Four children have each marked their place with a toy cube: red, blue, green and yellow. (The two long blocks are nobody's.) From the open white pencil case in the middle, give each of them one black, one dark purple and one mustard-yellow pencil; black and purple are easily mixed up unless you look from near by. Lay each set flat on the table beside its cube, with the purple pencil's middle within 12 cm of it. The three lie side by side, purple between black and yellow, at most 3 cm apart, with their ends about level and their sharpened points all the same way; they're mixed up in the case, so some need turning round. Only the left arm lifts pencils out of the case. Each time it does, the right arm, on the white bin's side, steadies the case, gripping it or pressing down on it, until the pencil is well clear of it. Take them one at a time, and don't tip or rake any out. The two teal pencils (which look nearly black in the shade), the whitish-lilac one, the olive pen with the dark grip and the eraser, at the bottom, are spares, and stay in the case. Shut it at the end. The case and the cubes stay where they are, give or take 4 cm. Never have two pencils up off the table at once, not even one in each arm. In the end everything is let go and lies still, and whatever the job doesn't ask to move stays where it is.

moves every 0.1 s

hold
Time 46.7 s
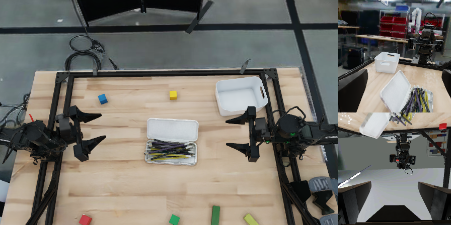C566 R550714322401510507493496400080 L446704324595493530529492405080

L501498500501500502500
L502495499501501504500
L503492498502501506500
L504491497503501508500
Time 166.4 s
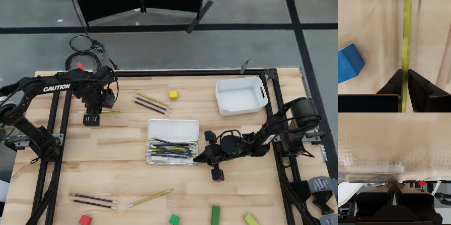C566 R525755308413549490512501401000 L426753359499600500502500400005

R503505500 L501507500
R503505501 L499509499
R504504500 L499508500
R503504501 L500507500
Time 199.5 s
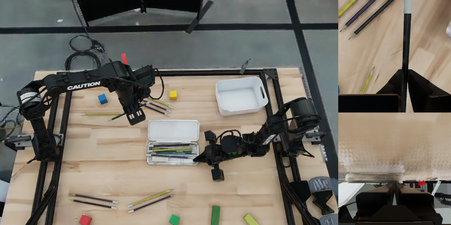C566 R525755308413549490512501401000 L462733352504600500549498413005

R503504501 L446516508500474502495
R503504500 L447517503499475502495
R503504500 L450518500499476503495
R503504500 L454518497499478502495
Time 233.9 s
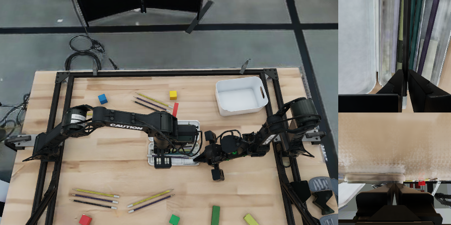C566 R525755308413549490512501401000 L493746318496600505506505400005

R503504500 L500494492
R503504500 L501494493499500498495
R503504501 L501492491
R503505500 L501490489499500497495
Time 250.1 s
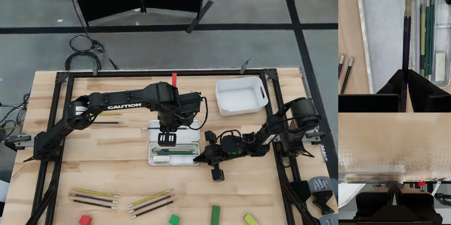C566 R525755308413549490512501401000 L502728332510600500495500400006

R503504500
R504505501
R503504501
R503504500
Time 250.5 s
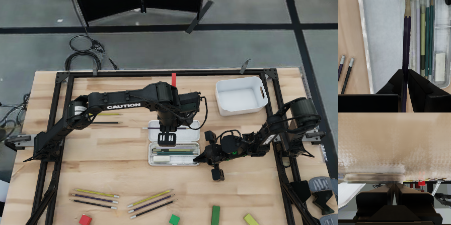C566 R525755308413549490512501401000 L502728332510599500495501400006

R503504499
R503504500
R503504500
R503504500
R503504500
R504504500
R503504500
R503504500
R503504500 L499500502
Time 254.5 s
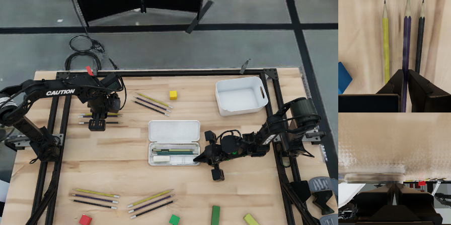C566 R525755308413549490512501401000 L432752354499600500501500400006

R503504500
R503504500
R503504499
R503504501
R503504500 L500504500
R503504500 L500507500
R503504500 L500509500
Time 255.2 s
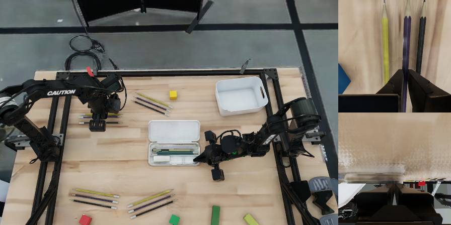C566 R525755308413549490512501401000 L432754354499600500501500400006

R503504501 L500508501
R503504500 L500508500
R503504500 L500507500
R503504500 L500505500
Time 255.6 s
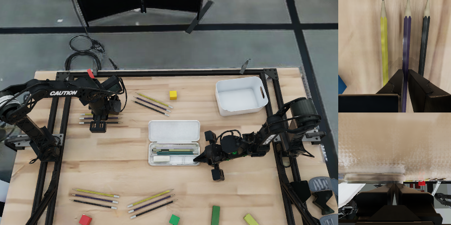C566 R525755308413549490512501401000 L432757354499600500501500400006

R503505500 L500503500
R503504500 L501503500
R503504500 L500503501
R503505500 L500503500
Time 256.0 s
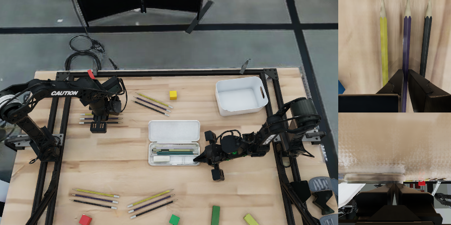C566 R525755308413549490512501401000 L432758354499600500501500400006

R503504500 L500502499499500500514
R503504500 L500501500499500500506
R503504501
R503504500
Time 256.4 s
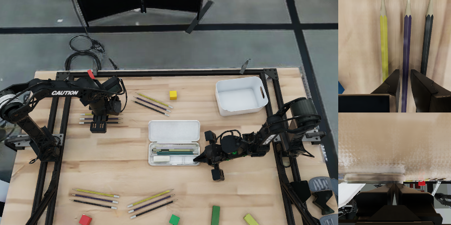C566 R525755308413549490512501401000 L432758354499600500501500400011

R503504501
R504505500
R503505501
R503504501 L501494500
R503504500 L500488500
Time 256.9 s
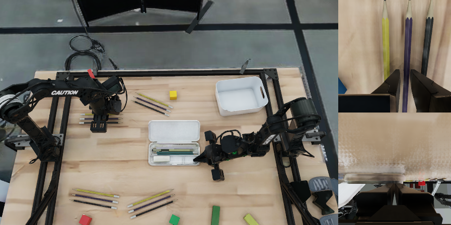C566 R525755308413549490512501401000 L433757354499600500501500400011

R503505500 L501487500
R504504500 L500493500
R504504500 L501497501
R503504500
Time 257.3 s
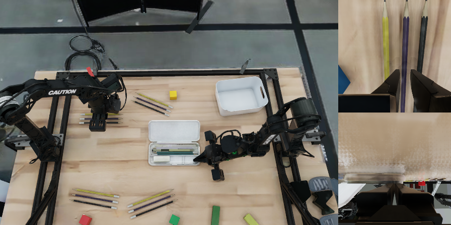C566 R525755308413549490512501401000 L432754354499600500501500400011

R502504500
R503504500
R503504500
R503504501
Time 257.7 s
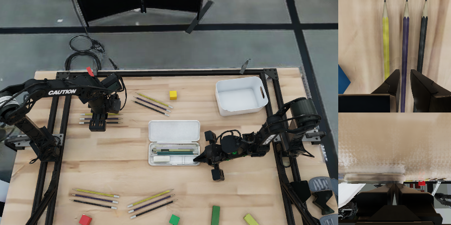C566 R525755308413549490512501401000 L432754354499600500501500400011

R503504501
R503505500
R504505500
R503504501
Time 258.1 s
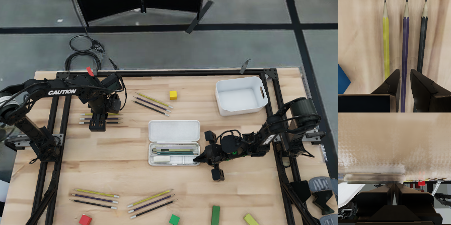C566 R525755308413549490512501401000 L432754354499600500501500400011

R503504500
R503504500
R503504500 L502500500
R503504501 L508498502
R503504500 L516495504498500498500
R503504500 L525493505497500497500
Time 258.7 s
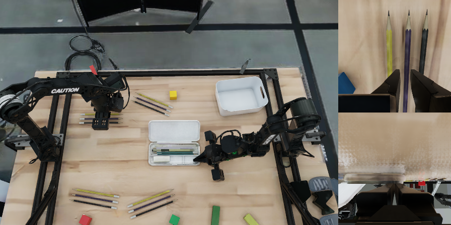C566 R525755308413549490512501401000 L437753355500600499501499400011

R503504501 L532491506497500496500
R503504500 L539489506497501496500
R503504500 L543488506495501496500
R503504500 L547488505495501495500
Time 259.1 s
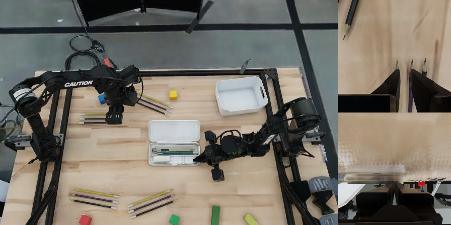C566 R525755308413549490512501401000 L452749358506600493500493400011

R503504500 L550489503494501495500
R504504501 L552490501494501495500
R503504500 L552491499494501495500
R502504500 L551492496493501495500
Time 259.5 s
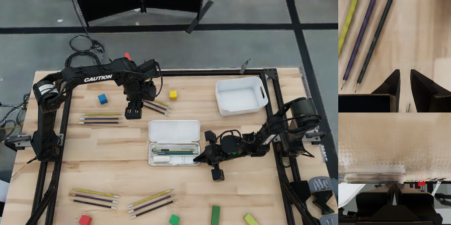C566 R525755308414549490512501401000 L470745359512598486498486401011

R502504500 L550493494493501495500
R503504500 L547495491493501496500
R503504501 L543496490493501496500
R504504501 L539497488493501496500
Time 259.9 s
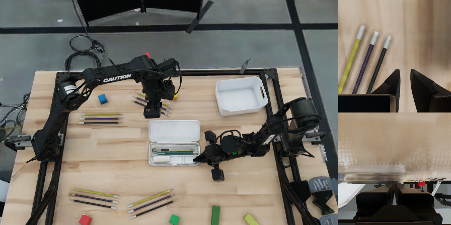C566 R525755308413549490512501401000 L491743356518595476495476403011

R503504501 L533499488494501497500
R503504500 L529500488495501497500
R503504500 L524500488495501498500
R503504500 L519500490496501498500
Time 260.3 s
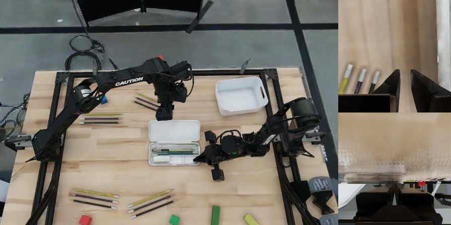C566 R525755308413549490512501401000 L503743352521593469493470405011

R503504500 L513500493
R503504500 L507501496498500500500
R503504500 L503501498
R503504501
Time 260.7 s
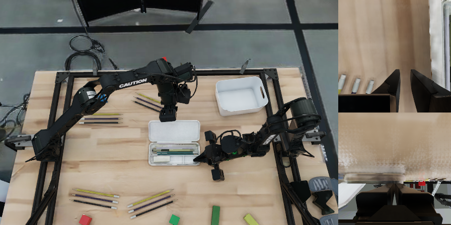C566 R525755308413549490512501401000 L505744351522592467493467406011

R503505501
R503504500
R503504500
R503505500
R503504500
R503504500
R503504500
R503504500
R503504500
R503504500
R503504500
R503504500
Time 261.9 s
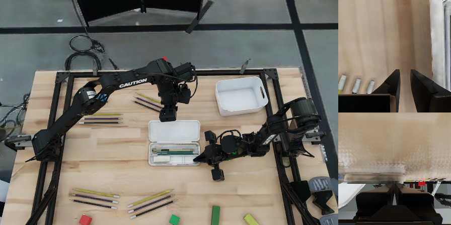C566 R525755308414549490512501401000 L505744351522592467493468406011

R503504500
R503504500 L500499495501500501489
R503504500 L500499488501500503489
R503504500 L499499484501500505500
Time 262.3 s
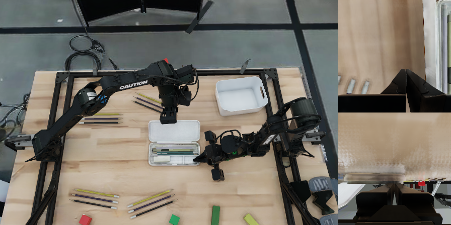C566 R525755308413549490512501401000 L506743348519593467493468405000

R503504500 L499499490501499504500
R503504500 L499496492503499503500
R503504500 L500493491506499502500
R503504500 L500490489507499502500
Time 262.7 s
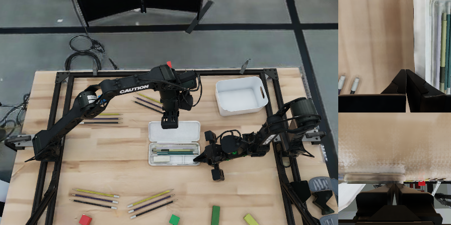C566 R525755308413549490512501401000 L505741344516595473496473404000

R503504500 L499494493504499502500
R503504500 L499496492505499502500
R503503500 L499496489506498503500
R503503500 L500494486508498504500
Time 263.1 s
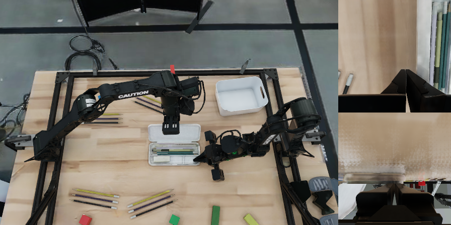C566 R525755308413549490512501401000 L506739340513597481498481402000

R503504500 L499496491506499503500
R503499501 L499497492506499502500
R502494501 L499498490507499502500
R501490500 L499497486508499502500
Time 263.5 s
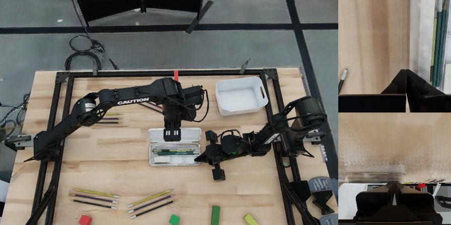C566 R526755309415552490512501401000 L506738335510599489500489401000

R501492500 L499498490506500502500
R504491500 L500499491505500501500
R508491500 L500501490505499502500
R511491501 L499501487505499502500
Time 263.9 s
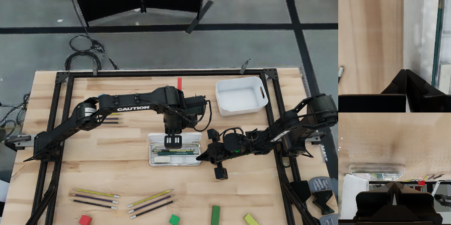C566 R528751309415552490512501401000 L506737331507600497501497400000

R511490501 L499500489505499502500
R509493501 L499501492504500502500
R508496500500500500540 L500502491
R509498501499500500540 L500502487
